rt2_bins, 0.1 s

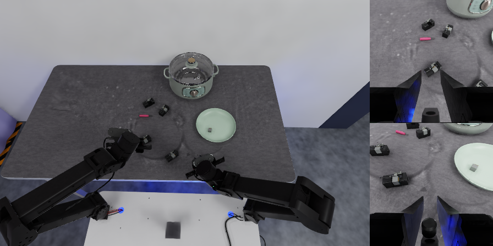R 211 -94 71, 73 34 -59, 42 -91 0, 21. L 260 172 161, 75 -5 -66, -7 -100 -1, 32. Camera -122 -44 926, 52 1 -86, 1 -100 -1

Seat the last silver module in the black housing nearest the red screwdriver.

0 129 118 131 128 129 124 163 131 118 125 128 128 127 162
